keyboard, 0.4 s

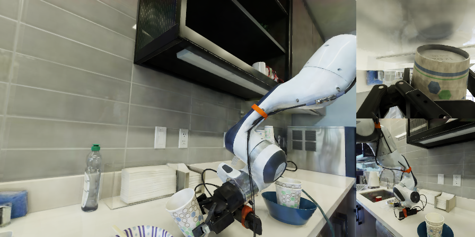R 44 244 481, -82 48 -32, 35 -2 -94, 69. Camera 289, -1 -8 100, 100 -7 0

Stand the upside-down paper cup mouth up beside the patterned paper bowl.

> s1 x1
